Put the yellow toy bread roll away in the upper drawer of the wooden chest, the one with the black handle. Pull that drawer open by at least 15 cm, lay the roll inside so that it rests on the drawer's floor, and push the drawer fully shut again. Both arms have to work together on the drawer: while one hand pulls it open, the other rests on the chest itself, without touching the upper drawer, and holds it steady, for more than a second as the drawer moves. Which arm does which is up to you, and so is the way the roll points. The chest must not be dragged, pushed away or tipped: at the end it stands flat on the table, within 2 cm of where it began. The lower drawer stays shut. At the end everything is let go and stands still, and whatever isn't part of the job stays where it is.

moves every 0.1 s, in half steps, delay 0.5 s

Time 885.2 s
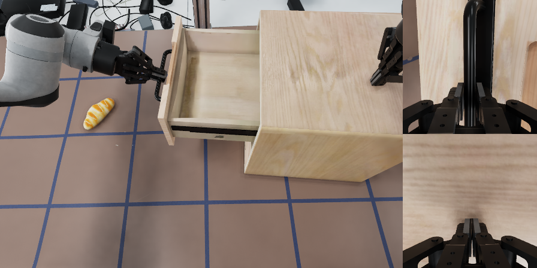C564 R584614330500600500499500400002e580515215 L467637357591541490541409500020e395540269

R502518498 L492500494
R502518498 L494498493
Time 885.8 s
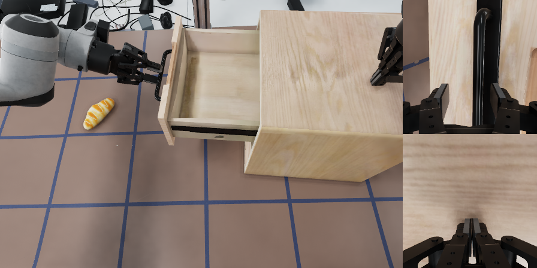C564 R584614330500600500499500400002e580515215 L465638358590542491542409500042e395540269

R502518498 L499496494
R502518498 L499496494
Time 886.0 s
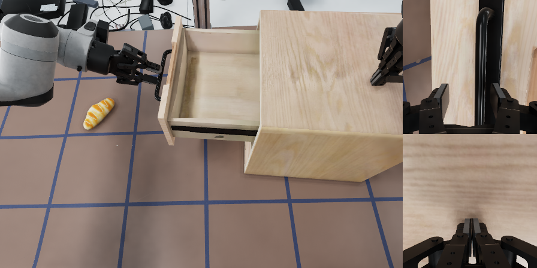C564 R584614330500600500499500400002e580515215 L465638358590542490542409500042e395540269

R502518498 L499498494
R502518498 L499498494
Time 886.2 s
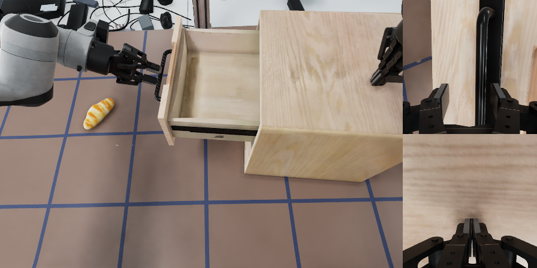C564 R584614330500600500499500400002e580515215 L464638358590542491542409499042e395540269

R502518498 L499500496
R502518498
R502518498
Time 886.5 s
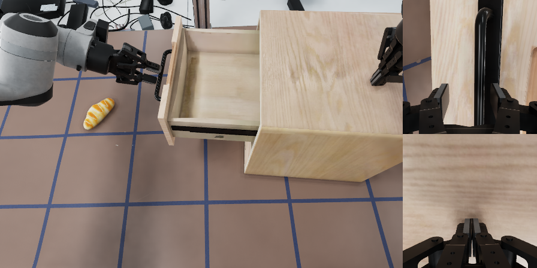C564 R584614330500600500499500400002e580515215 L464638358590542491542409499042e395540268

R502518498
R502518498
R502518498 L472488504505506511500
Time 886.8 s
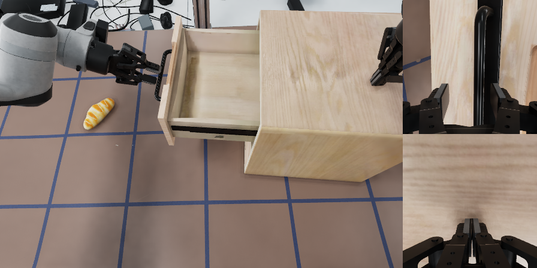C564 R584614330500600500499500400002e580515215 L464637358590542490542409500042e395540268

R502518498 L446478506509510523500
R502518498 L446474508509510521500
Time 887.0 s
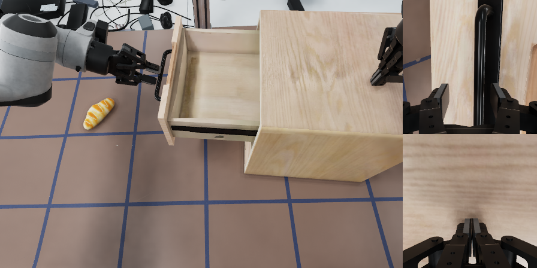C564 R584614330500600500499500400002e580515215 L464637358590542490542409500042e395540268

R502518498 L436482515510510524540
R502518498 L428498516511512528540
R502518498 L436512517508510527540
R502518498 L437530519509510529533
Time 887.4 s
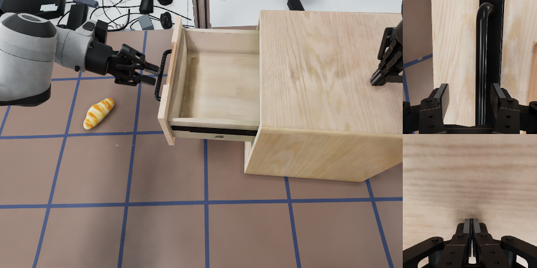C564 R584614330500600500499500400002e580515215 L461638357588546488546411497042e394539267

R502518498 L439544520511512532524
R502518498 L447548520511512530516
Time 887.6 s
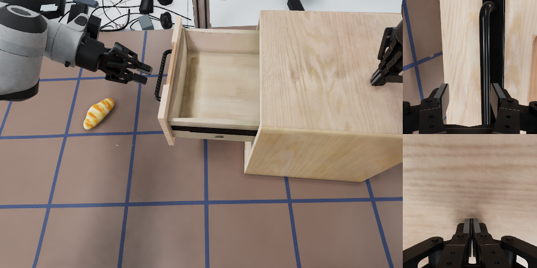C564 R584614330500600500499500400002e580515215 L456635357585551488551414492044e394537266

R502518498 L445554527513512532507
R502518498 L444562531518514535500
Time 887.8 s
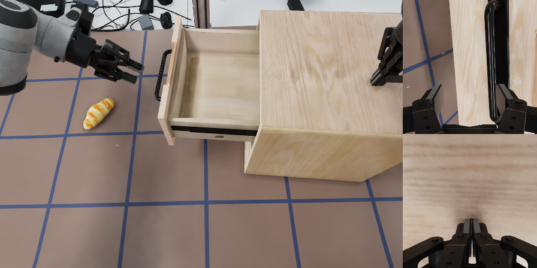C564 R584614330500600500499500400002e580515215 L450636358580558486557419487061e394536264

R502518498 L448560534518512533500
R502518498 L447564537518514533500
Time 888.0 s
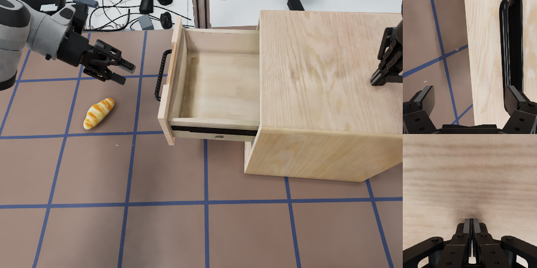C564 R584614330500600500499500400002e580515215 L444638357576563485561423484078e393536264

R502518498 L443570536518514535500
R502518498 L447566537517514531500
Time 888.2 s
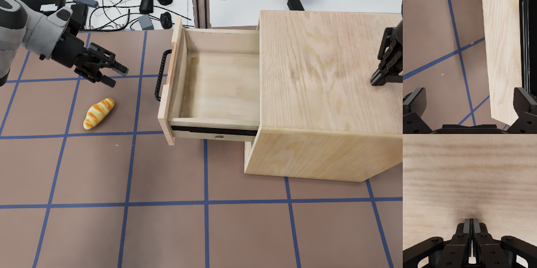C564 R584614330500600500499500400002e580515215 L439641357570569483566428481085e393536264

R502518498 L443568536520514532500
R502518498 L439570537520516532500
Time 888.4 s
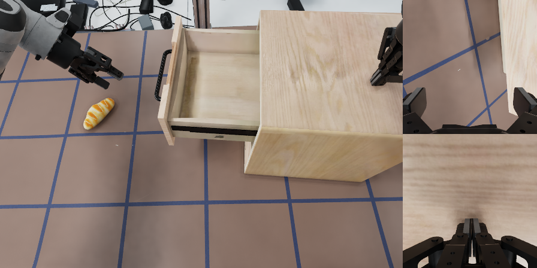C564 R584614330500600500499500400002e580515215 L432645358562577483573436475085e394536264

R502518498 L444566533517514531500
R502518498 L444568531518514533500
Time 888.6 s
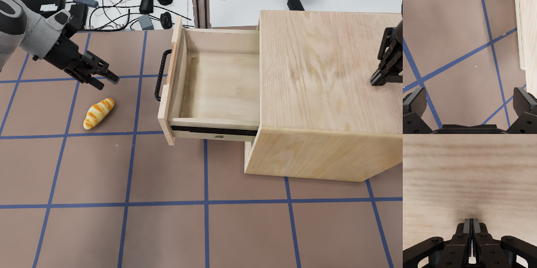C564 R584614330500600500499500400002e580515215 L427649358555582484576443470085e394537265

R502518498 L439570530520516534500
R502518498 L445564529519514530500
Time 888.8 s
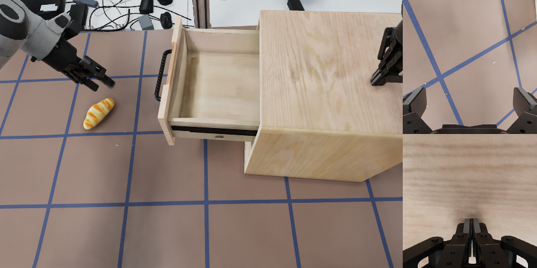C564 R584614330500600500499500400002e580515215 L424652359550585484579448466085e395537266

R502518498 L445568529520516532500
R502518498 L447568529518516533500
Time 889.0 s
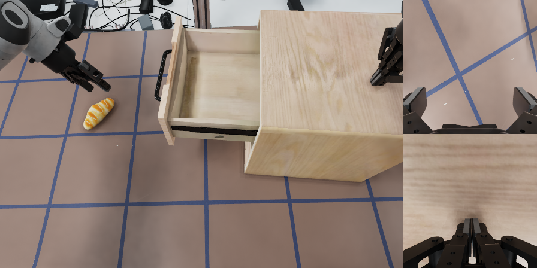C564 R584614330500600500499500400002e580515215 L418656360542590485581456462085e395538266

R502518498 L451566528517516531500
R502518498 L471552525513512522500
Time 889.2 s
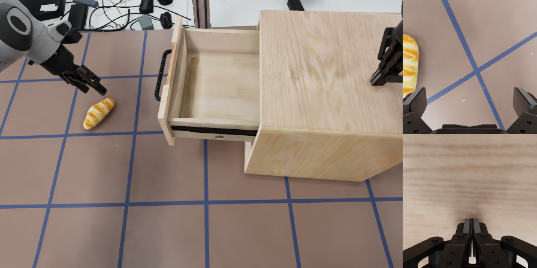C564 R584614330500600500499500400002e580515215 L413660361534593487583464457085e396539267

R502518498 L483550524513510520500
R502518498 L491548525514508517500
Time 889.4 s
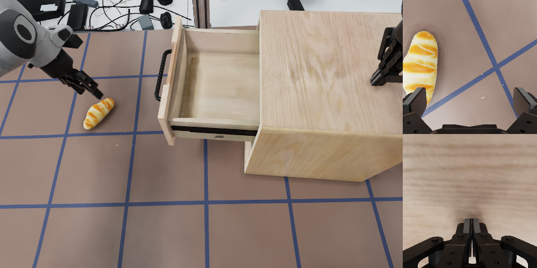C564 R584614330500600500499500400002e580515215 L408664362527596489584471453085e397540268

R502518498 L495546524514508517500
R502518498 L499544523512506516500
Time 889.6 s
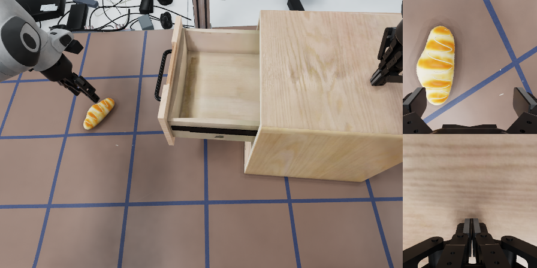C564 R584614330500600500499500400002e580515215 L403669362518598491584481449085e398541269

R502518498 L501540522511506514500
R502518498 L501536522511504512500
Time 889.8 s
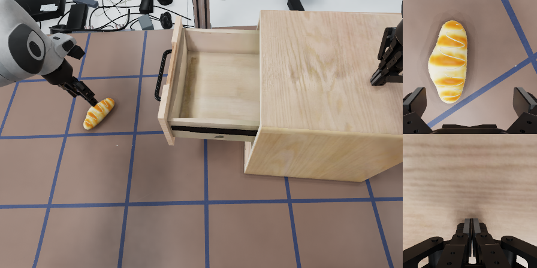C564 R584614330500600500499500400002e580515215 L401671362515599492583483447085e399542270

R502518498 L501532522511502512500
R502518498 L501532522511502512500
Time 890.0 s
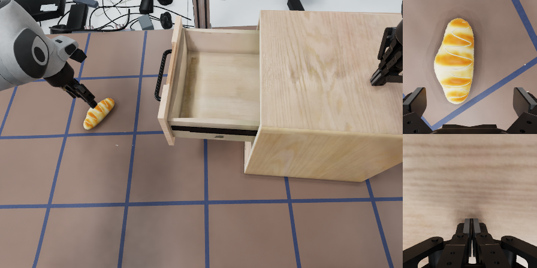C564 R584614330500600500499500400002e580515215 L400674363511599494583488445085e400543270

R502518498 L501532522509502512500
R502518498 L503526522509500510500
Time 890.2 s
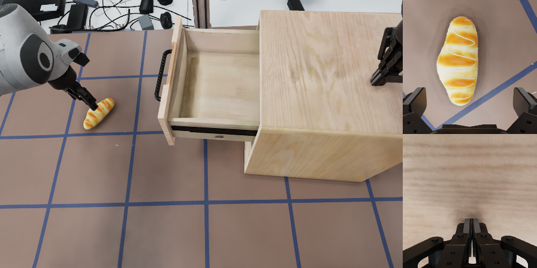C564 R584614330500600500499500400002e580515215 L399676362508600495582490443085e401543271

R502518498 L505520523508500508500
R502518498 L507516523508498506500
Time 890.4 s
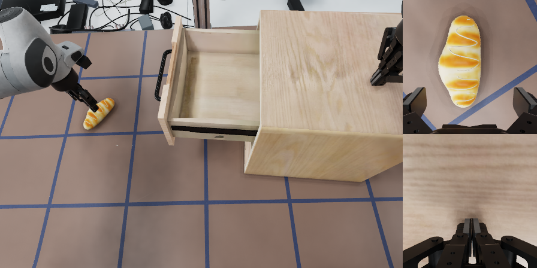C564 R584614330500600500499500400002e580515215 L399678363506600496581493442085e402544271

R502518498 L507512523507498505500
R502518498 L507512523507498505500
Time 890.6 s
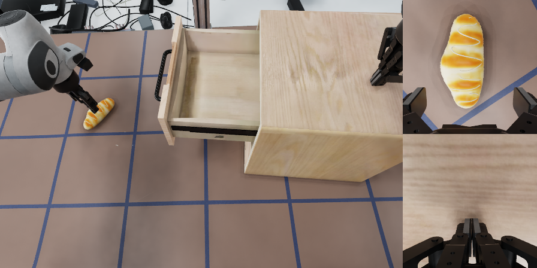C564 R584614330500600500499500400002e580515215 L398679363504600496581495441085e402545272

R502518498 L507512523507498505500
R502518498 L508512519507498503500
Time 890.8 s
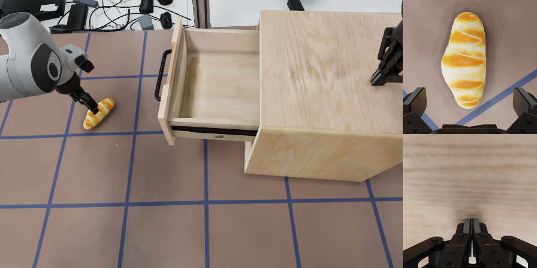C564 R584614330500600500499500400002e580515215 L398680363503600496580496440085e403545272

R502518498 L507510515
R502518498 L503506512
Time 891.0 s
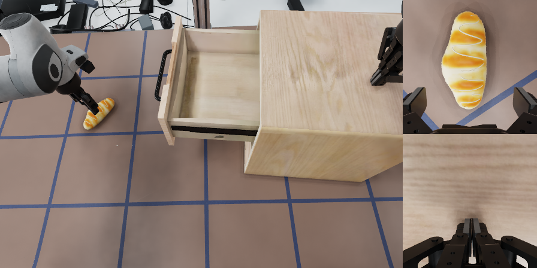C564 R584614330500600500499500400002e580515215 L398680363502600496580496440085e403545272

R502518498 L500502508
R502518498 L497498507
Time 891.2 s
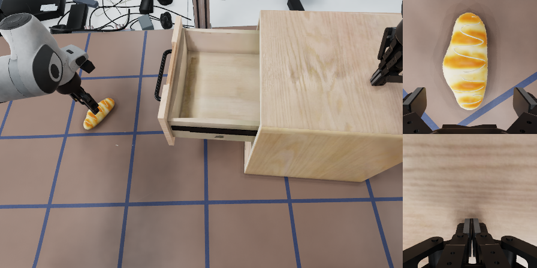C564 R584614330500600500499500400002e580515215 L398681363502600498580498441085e404546272

R502518498 L498498502
R502518498
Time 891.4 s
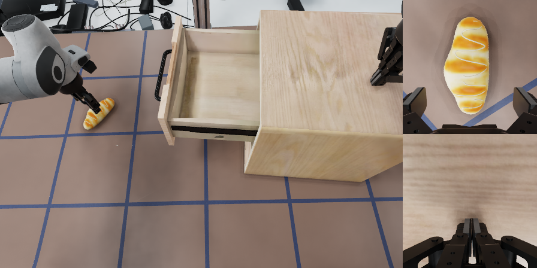C564 R584614330500600500499500400002e580515215 L399682364501600500581499441085e404546273

R502518498
R502518498
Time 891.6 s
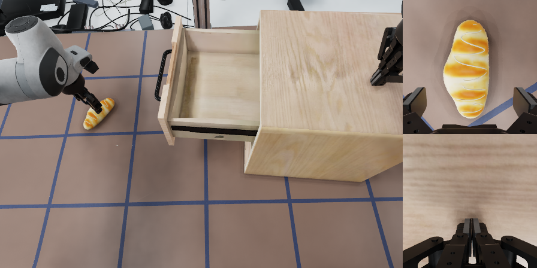C564 R584614330500600500499500400002e580515215 L399682365501600500581500441085e405547273

R502518498 L502528502
R502518498 L503556505
